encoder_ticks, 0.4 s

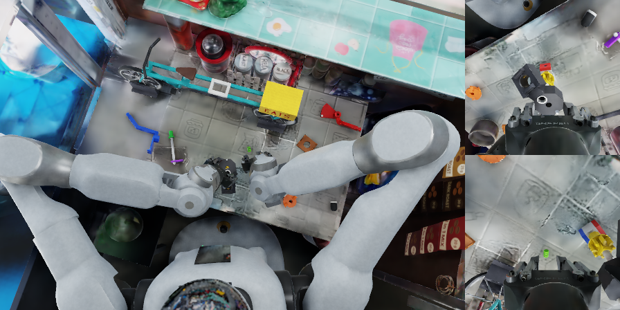R joints 54 65 -117 134 -29 -15 -43, 356 -118 54, 40 8 -91, -21 98 0, 32. L joints -27 -58 74 -134 38 -22 66, 313 -41 127, 30 -30 -91, 71 70 0, 51. Camera 160 -41 1182, 17 -1 -98, -6 -100 0
2660,2791,715,3572,1723,1881,1557,32,1736,1391,2893,527,2483,1796,2794,51

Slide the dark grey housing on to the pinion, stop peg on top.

2660,2791,715,3572,1723,1881,1557,33,1753,1387,2907,533,2508,1802,2788,37
